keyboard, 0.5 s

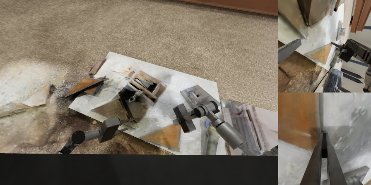R 244 856 373, -11 96 26, -36 -28 89, 0. L -72 769 316, 76 48 45, 41 -88 25, 92. Base. Camera 874, -1 81 59, 100 1 0

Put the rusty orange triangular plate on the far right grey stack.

R> d17 s21 e5
